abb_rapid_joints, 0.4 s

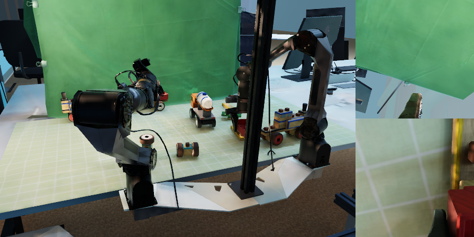R joints 28 92 -51 1 52 38, 236 -174 47, -1 0 -100, -20 -98 0, 52. L joints -28 38 -15 -13 -28 -101, 248 196 293, 92 -37 14, 3 41 91, 72. Camera -689 424 499, 88 -31 -36, -33 -94 0
T_ROB_R: MoveAbsJ [27.6,92.0,-50.7,1.3,52.0,37.8], vmax, fine, tool0;
T_ROB_R: g_MoveTo 51.8;
T_ROB_L: MoveAbsJ [-27.8,38.4,-15.4,-13.3,-27.8,-100.8], vmax, fine, tool0;
T_ROB_L: g_MoveTo 72.3;

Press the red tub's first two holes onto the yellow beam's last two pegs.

T_ROB_R: MoveAbsJ [27.6,92.2,-49.4,1.3,50.1,37.6], vmax, fine, tool0;
T_ROB_R: g_MoveTo 39.3;
T_ROB_L: MoveAbsJ [-27.0,38.1,-15.3,-12.2,-29.9,-102.7], vmax, fine, tool0;
T_ROB_L: g_MoveTo 73.2;
